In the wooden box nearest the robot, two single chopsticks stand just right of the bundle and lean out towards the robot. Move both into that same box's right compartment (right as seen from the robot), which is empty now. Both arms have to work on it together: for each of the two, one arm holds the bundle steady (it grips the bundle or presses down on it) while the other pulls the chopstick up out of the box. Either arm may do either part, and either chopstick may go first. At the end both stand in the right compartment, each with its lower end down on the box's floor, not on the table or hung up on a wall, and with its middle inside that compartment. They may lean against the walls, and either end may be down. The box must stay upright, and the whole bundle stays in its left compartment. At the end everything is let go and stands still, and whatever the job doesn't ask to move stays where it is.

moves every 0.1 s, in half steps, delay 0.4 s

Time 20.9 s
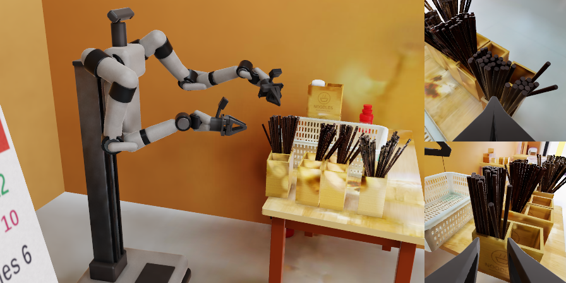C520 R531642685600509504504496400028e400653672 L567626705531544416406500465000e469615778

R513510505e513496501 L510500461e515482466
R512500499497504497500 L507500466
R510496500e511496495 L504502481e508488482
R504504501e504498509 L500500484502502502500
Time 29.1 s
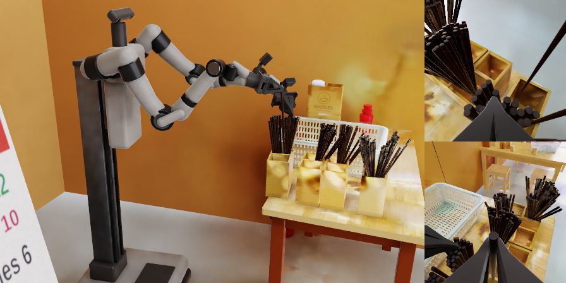C520 R562600665595530509509501400007e449629673 L576631687525547416404501472000e479606759

L498508500
L498508502
L498508502
L498508502
L498508500
L498508502
L498508502
L498508502
L498508502
R503520495502500502494 L498508502
R506542488505500503494 L498508500
R507568484505500505494 L498508500
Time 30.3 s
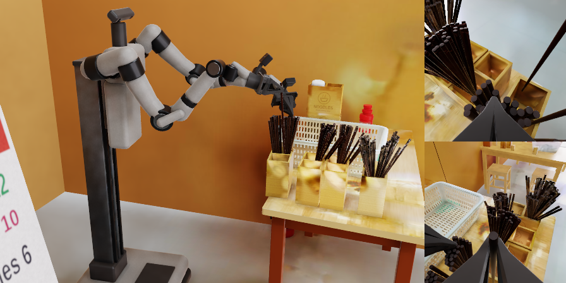C520 R562600664595531510510501400007e449629672 L576631687525547416404501472000e479606759

R507588484506500507494 L498508502
R504574489506498507494 L498508502
R503572487506498507494 L498508502
R505572487507500505494 L498508502
R505574487507500505494 L498508502
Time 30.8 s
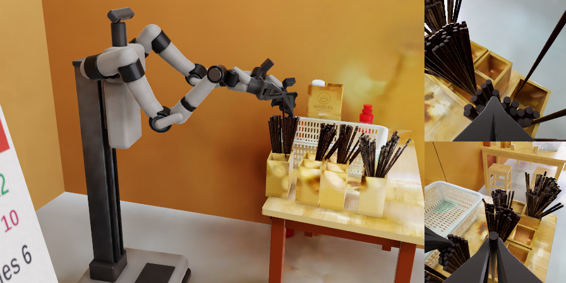C520 R563606662595530511510503401007e447631672 L576631687525547416404501472000e479606759

R503580487508500506494 L498508502
R506570488505500505494 L498508502
R504568489505500505494 L498508502
R501546496 L498508502
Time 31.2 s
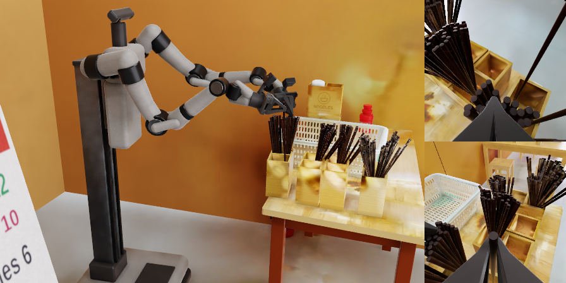C520 R565619659594532512511507401007e444634672 L576631687525547416404501472000e479606759

R502536498 L498508500
R502532498502498502494 L498508500
R499538494 L498508502
R499536494 L498508502
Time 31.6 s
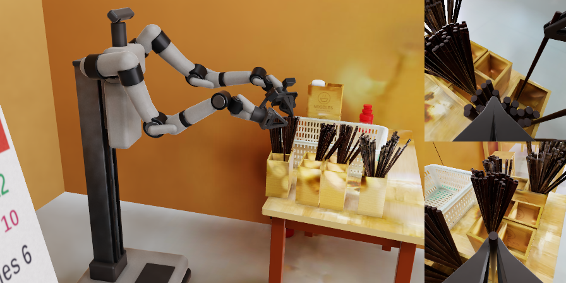C520 R566631656593535513510511401007e442636673 L576631687525547416404501472000e479606759

R500530498503500503494 L498508502
R498524500 L498508502
R498520498 L498508502
R498522500 L498508502
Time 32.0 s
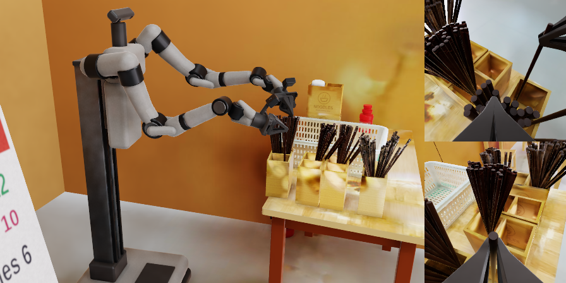C520 R566636655593535514511511401007e441637673 L576631687525547416404501472000e479606759

R498526498 L498508502
R496524501 L498508502
R496518501502500502522 L498508502
R498512500502500502522 L498508502
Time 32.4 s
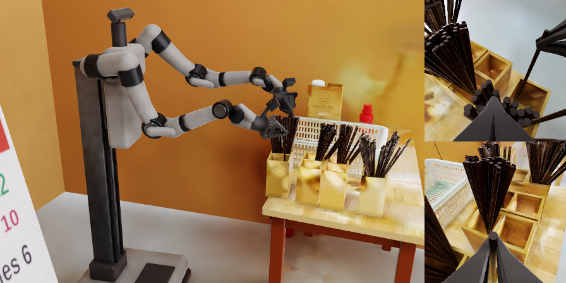C520 R567639655593535515511512401007e441637673 L576631687525547416404501472000e479606759

R498512500500500502518 L498508500
R498510502 L498508502
R498508502 L498508502
R498508502 L498508502
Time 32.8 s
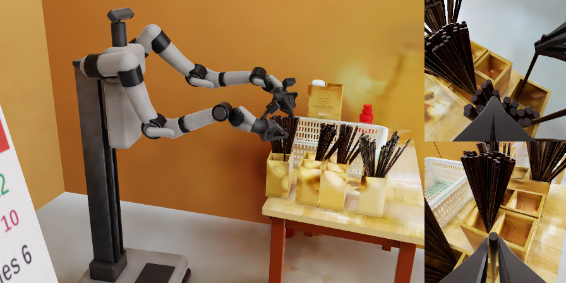C520 R566641654593535515511513401017e440637673 L576631687525547416404501472000e479606759

R498508502 L498508502
R498506502 L498508502
L498508502
L498508500
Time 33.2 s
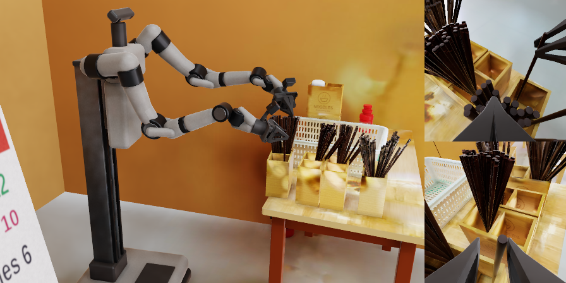C520 R566642654592535515511513401027e440637673 L576631687525547416404502472000e479606759

L498508502
L498508502
L498508502
L498508502
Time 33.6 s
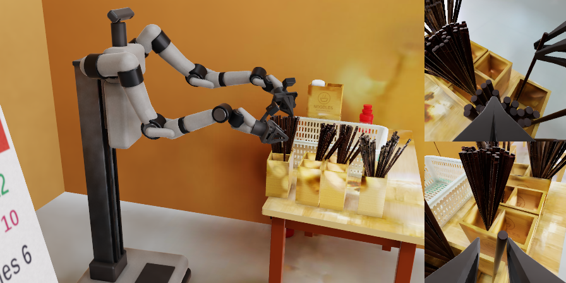C520 R566643654592536515511513401027e440638673 L576631687525547416404502472000e479606759

L498508502
R484492500 L498508502
R469486499 L498508502
R450484515 L498508502
R442484534 L498508500
R446492551 L498508502
R452500552 L498508502
R464500547 L498508502
R468500542500504498500 L498508502
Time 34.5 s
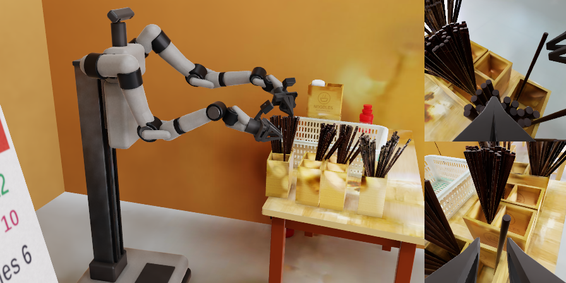C520 R559640657592535515511513402027e435641674 L576631687525547416404502472000e479606759

R473498535497506497500 L498508502
R478498538497502497500 L498508502
R486494522 L498508502
R493492516492504494500 L498508500
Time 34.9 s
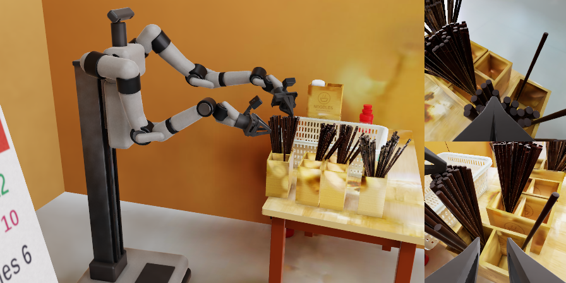C520 R551640668592535516512514402027e428646678 L576631687525547416404502472000e479606759

R496494517490506490500 L498508500
R496498519491506490500 L498508502
R496500511492506494500 L498508502
R498500509493504495500 L498508502
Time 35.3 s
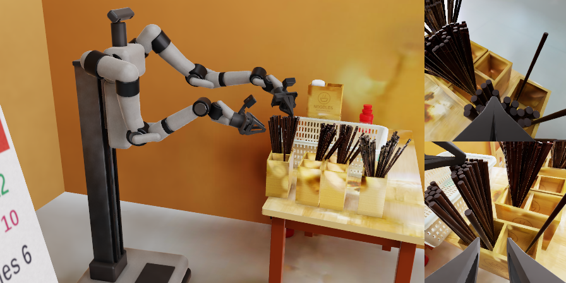C520 R548640674593534514511512401027e423648681 L576631687525547416404502472000e479606759

R499500506e497500486 L498508502e500500500
R501502506495502495500 L498508502
R505500511492502494500 L498508500
R505494515491504490500 L498508500
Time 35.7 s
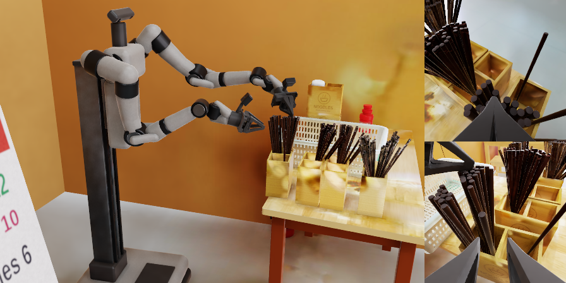C520 R547639677595528509508506400027e420649682 L576631687525547416404502472000e479606759

R502496510495504495500 L498508502
L498508502
L498508502
L498508502
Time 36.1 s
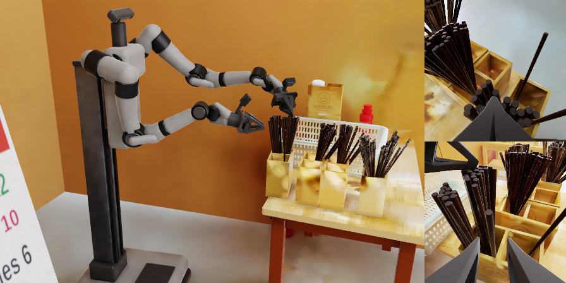C520 R547640679597525507507501400027e419649681 L576631687525547416404502472000e479606759

L498508502
L498508500
R500496500 L498508500
R502496500 L498508502
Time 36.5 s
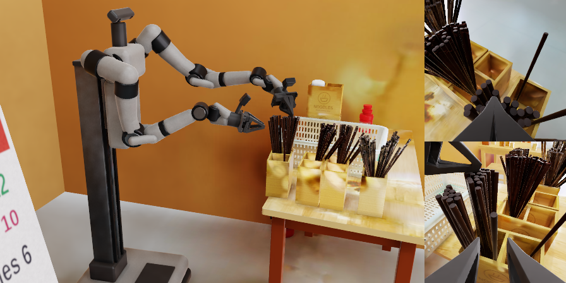C520 R548640680597523505506500400027e418649682 L576631687525547416404502472000e479606759

R502496500 L498508502
L498508502
L498508502
L498508502
L498508500
R508502500 L498508500
R516504500 L498508502
R528502498 L498508502
R534494494 L498508502
R530494495 L498508502
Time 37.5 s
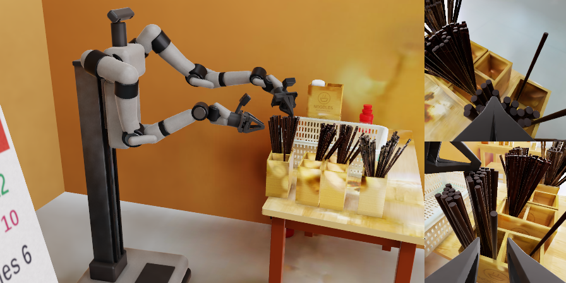C520 R548640680597524505505500400027e419649682 L576631687525547416404502472000e479606759

R525494501 L498508502
R518494496 L498508502
R513492495 L498508500
R509490496500500498472 L498508500
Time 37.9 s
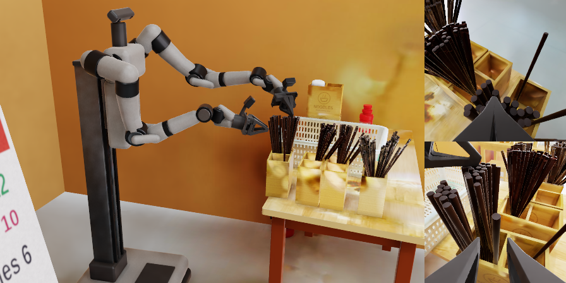C520 R552643681597525505506499400027e422648682 L576631687525547416404502472000e479606759

R505490497500500498472 L498508502
R503492495502500498485 L498508502
R502494498502500498494 L498508502
R502496498500500498494 L498508502
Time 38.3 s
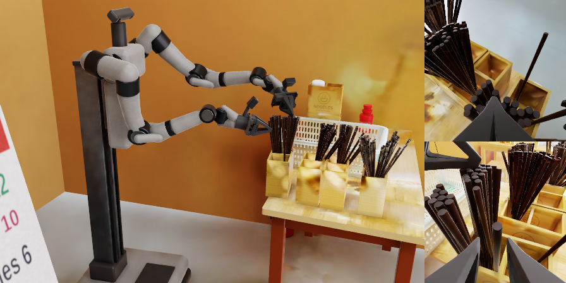C520 R555643681597525505506499400021e424647682 L576631687525547416404502472000e479606759

R502496498500500498494 L498508502
R502478500 L498508502
R502458500 L498508502
R505426503500500500494 L498508500
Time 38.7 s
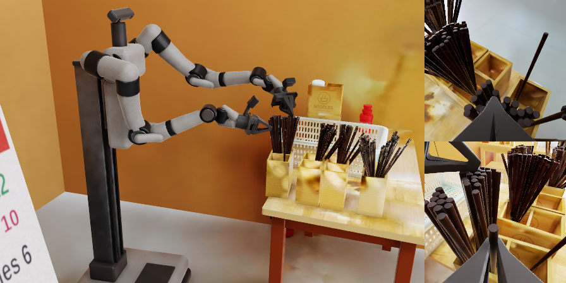C520 R555643681597524505506499400007e424647682 L576631687525547416404502472000e479606759

R507394505498500498494 L498508500
R506382509 L498508502
R506386507 L498508502
R504392507498500498494 L498508502
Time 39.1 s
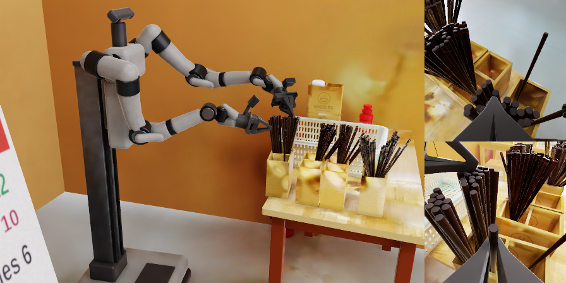C520 R555641680596527504505499400007e426646682 L576631687525547416404502472000e479606759

R504392509 L498508502
R503392505 L498508502
R502400502498498498494 L498508502
R500428482500498502494 L498508502
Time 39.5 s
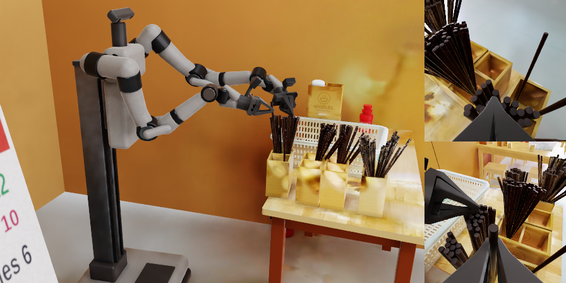C520 R556622680596528503504497400007e434641681 L576631687525547416404502472000e479606759

R499446461 L498508500
R499474469 L498508500
R497490478502498502494 L498508502
R496500474 L498508502
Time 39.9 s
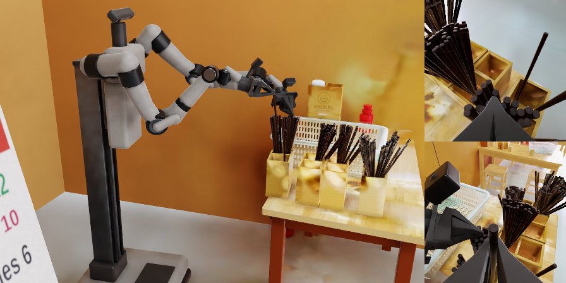C520 R557605681596529504505496400007e442635680 L576631687525547416404502472000e479606759

R496496464502500502494 L498508502
R497496476 L498508502
R499492486 L498508502
R499492488500498500494 L498508502
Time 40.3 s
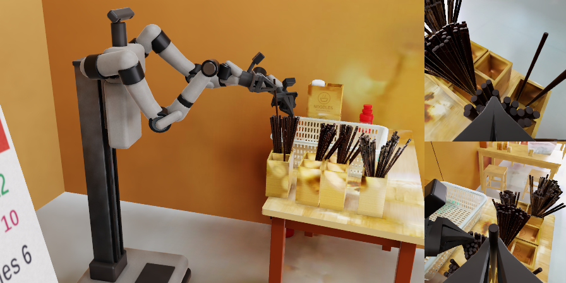C520 R557601674595529504505498400007e445632677 L576631687525547416404502472000e479606759

R497494488 L498508500
R497494486502498500494 L498508500
R497494486 L498508502
R499494486502498502494 L498508502
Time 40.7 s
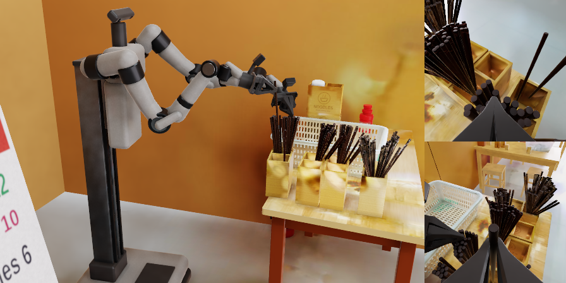C520 R557601669595531504505500400007e445632675 L576631687525547416404502472000e479606759

R499494494 L498508502
R500492498 L498508502
R498496502 L498508502
R498496502 L498508500
